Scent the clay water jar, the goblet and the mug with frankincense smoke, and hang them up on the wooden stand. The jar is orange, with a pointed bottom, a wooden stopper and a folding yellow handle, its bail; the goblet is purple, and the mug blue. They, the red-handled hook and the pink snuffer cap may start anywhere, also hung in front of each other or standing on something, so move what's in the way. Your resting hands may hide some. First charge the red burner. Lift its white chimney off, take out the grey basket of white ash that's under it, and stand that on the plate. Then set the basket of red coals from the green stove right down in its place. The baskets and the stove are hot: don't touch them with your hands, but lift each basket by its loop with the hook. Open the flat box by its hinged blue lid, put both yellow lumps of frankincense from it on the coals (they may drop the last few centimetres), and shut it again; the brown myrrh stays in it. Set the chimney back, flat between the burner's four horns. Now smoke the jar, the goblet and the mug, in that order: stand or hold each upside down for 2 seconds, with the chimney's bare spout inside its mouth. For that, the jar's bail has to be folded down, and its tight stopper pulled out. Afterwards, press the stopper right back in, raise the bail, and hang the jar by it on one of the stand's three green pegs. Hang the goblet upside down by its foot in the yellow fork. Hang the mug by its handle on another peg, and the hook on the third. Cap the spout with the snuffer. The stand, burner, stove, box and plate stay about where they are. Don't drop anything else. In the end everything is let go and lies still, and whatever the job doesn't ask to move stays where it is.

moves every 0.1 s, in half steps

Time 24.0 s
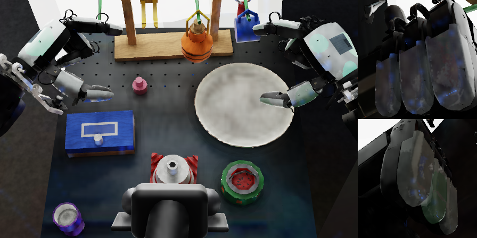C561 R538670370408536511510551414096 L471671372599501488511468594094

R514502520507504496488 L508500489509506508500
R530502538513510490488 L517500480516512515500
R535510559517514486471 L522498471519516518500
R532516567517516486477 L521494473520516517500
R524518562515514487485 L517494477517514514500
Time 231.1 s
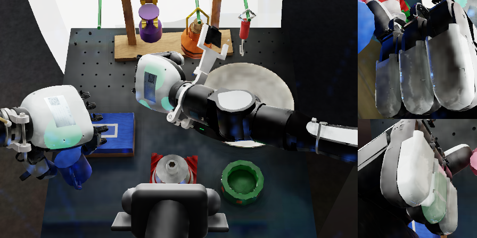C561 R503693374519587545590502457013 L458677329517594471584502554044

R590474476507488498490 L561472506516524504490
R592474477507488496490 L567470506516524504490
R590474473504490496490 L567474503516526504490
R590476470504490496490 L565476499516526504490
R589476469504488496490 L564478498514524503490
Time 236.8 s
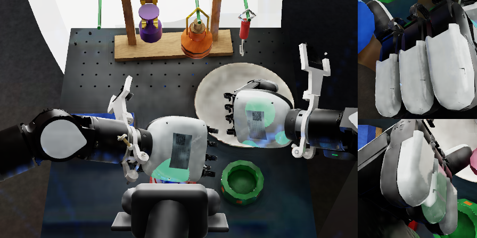C561 R539686355513586549598495482013 L498681330500600500600500499044

hold
hold
L499478499
L499456499
L497444509500496497490
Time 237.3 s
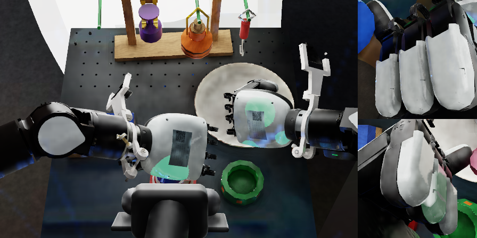C561 R539686355513586549598495482013 L498678329498600498600502500044

L497444514498492493490
L488458519491484486490
L479468527486476480490
L472478529480472478490
L471480527478470479490
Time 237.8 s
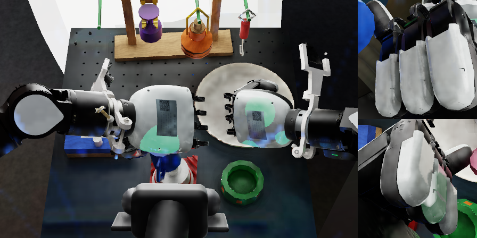C561 R539686355513586549598495482013 L495671332511598486599491515044

L471484525477470478490
L471486525478472479490
L471490522477472478490
L471492522476472479490
L471492522476470479490
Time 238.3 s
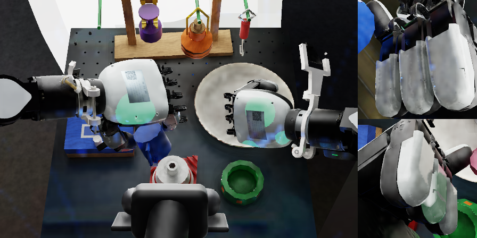C561 R539686355513586549598495482013 L489669336531590471591481538044

L471492522477470481490
L472496520477472481490
L471496522476472479490
R476496490499492501491 L472498523474472481490
R452490481497484503491 L471498525474472481490
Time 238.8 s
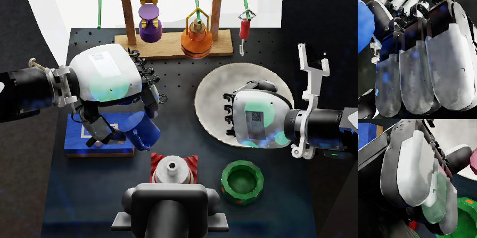C561 R538685354512587548599495484013 L483669340551577462577479561044

R432482473497476503491 L475498523477474483490
R423478467499472504491 L478498520481476485490
R427476471500474503491 L482498519484480488490
R432476467500476503491 L483498517483482486490
R430470466503474503491 L482498522484480488490
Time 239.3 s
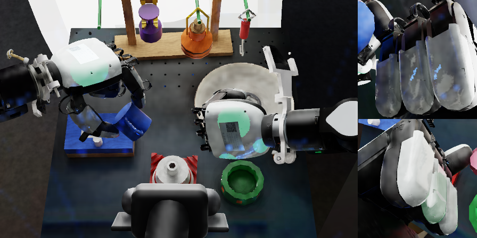C561 R523681347501588548600497503013 L479669344566564460563482576044

R434472464501476504491 L485500521484480488490
R436472463501476504491 L485500521484480488490
R436474460501476504491 L483500523481480488490
R439474460503476503491 L485500524484482488490
R436482454503476503491 L485502527484480488490
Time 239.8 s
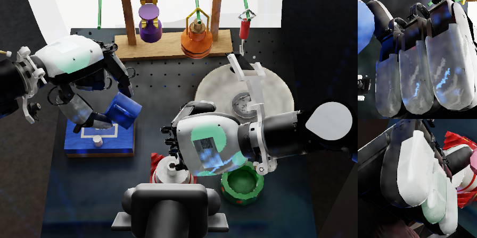C561 R510675338491587548598499520013 L475670349577552463549489587044

R434488450503476503491 L488502527481478485490
R441494454501480501491 L489502523484482488490
R453510463501484501491 L488504530483480486490
R460522470501488501491 L485506536480476483490
R476522479497494500491 L484508543476472482490
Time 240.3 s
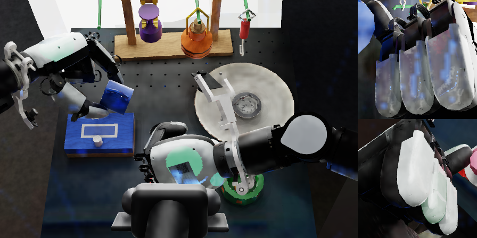C561 R499676330484586548595500533013 L471672356589536471532499595044

R487512487 L484508546474472481490
R494504497 L484510548477474481490
L484512551480472481490
L484512554480472481490
L485510555478472476490
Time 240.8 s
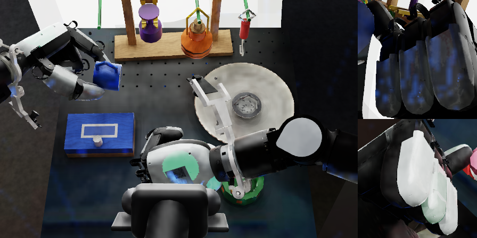C561 R498676329483587547594500533013 L466675367598517488510514599044

L487510554483476480490
L491508547486480483490
L495504540491484486490
L498502528496490490490
L500500523496492493490
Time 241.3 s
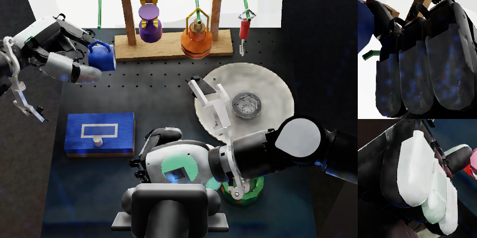C561 R498676329483587547594500534013 L464677377600506501498523597044

L500498520497494494490
L500498520497494494490
L499496518497496494490
L499498518499496496490
L499500518500496497490
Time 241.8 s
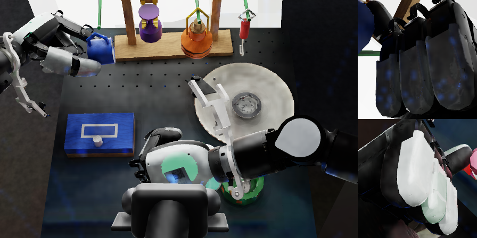C561 R498676329483587547594500534013 L463678380600503505495525597044

L502496516500496494490
L503496508
L501496504
L501496501
L500494503
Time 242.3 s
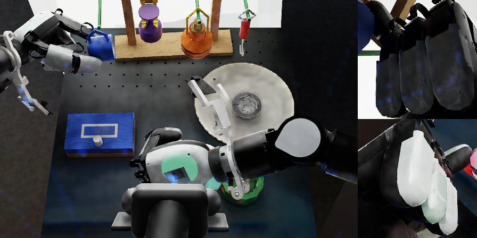C561 R498676329483587547594500534013 L463678382600501506494526596044

L500494503
L500494503
L501496501
L501496501
L501494501
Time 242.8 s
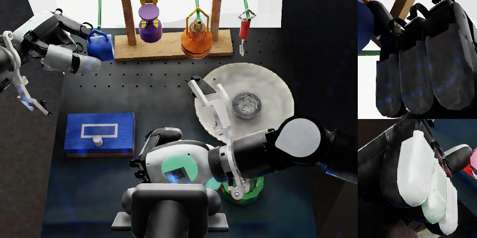C561 R498676329483587547594500534013 L463678382600501506494526596044

L501494501
L501494501
L501494501
L501494501
L501494501
L501494501
L501496501
L501494501
L501494501
L501494501
L501496501
L501494501
L501494501
L501494501
L501494501
L501494501
R501504499 L506496511499502496490
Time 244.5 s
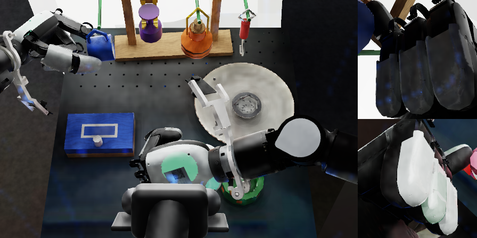C561 R498676329483587547594500534013 L463678382600500506494527596044

R501510496 L509496522500504492490
R503516497 L506500534503506497490
R503520497 L506498537
R501514499 L505500527
R501512499 L506498523
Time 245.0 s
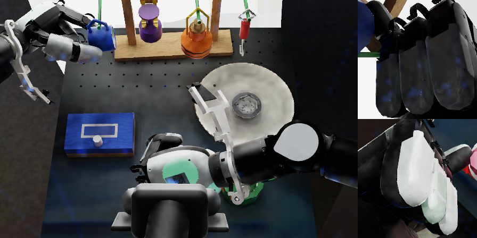C561 R498680328483587547594500534013 L463678388600498504497527596044

R500510500 L506494523
R500512500 L503494523
R500510500 L502494521
R500508500 L503494514
R501504499 L506500508
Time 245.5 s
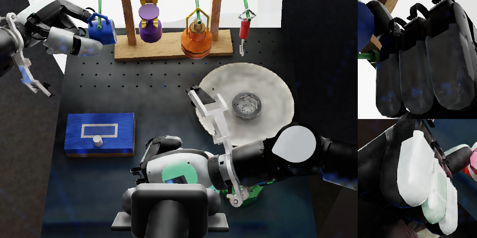C561 R498681328483587547594500534012 L463679392600498503497527596044

L504504504
L504508504
L503506503
hold
L501494501
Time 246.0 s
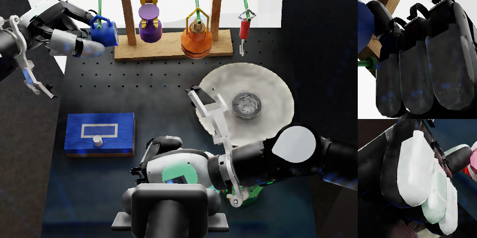C561 R498681328483587547594501534012 L463680392600498503498527596044

R501500501501500499531 L501494501501498499532
R500500500501500499531 L500494503501498499532
R500500500500500500524 L501494501500498497524
R499498501500500500515 L501496501500500500514
R500498503500500500510 L501496501500500500509
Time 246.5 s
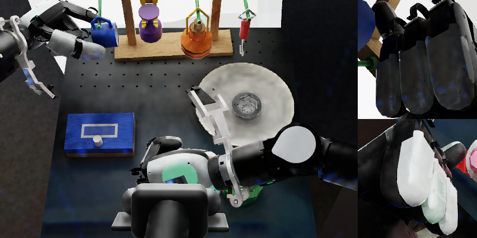C561 R498682328483587547594500534031 L464680392600497503497527596064

R499498501500500500507 L501496501501500501507
R500500500500500500506 L500494503501500499505
R500498500501500501505 L500492503501500499505
R500498500501500501505 L500494503501500499505
R500500500500500500505 L500494503
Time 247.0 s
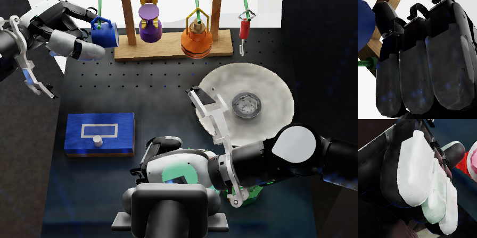C561 R498682328483586547594500534033 L463680392600498503498527596066

R500500500500500500505 L500494503
R500500500500500500505 L500494503
R500500500500500500505 L500494503
R500500500500500500505 L500494503
R500500500500500500505 L501496501
R500500500500500500505 L501496501
R501500501500500500505 L501494501
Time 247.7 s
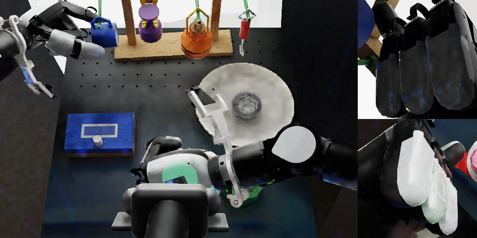C561 R498682328482586547594500534033 L463680392600497503498526596066

R501500501500500500505 L501496501
L500496503
L500494503
L501496501
L501496501
L501494501
L501496501
L500496503
L500494503
L501496501
L501494501
L501494501
L500496503
L500496503
L501494501
L501496501
L501494501
R503480489 L480496500
R507458479 L459496499
R517438480 L443498501
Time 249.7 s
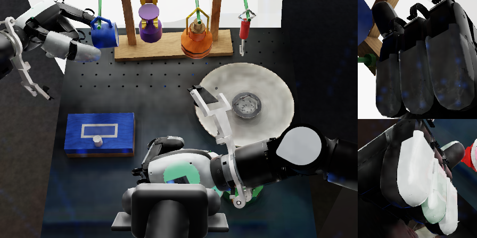C561 R499678326483587546594500534033 L460681391600496502499527596066

R522434483 L439496502
R521456495 L458496504
R521462501 L463494495
R524466501 L467492488
R523462500 L467492485
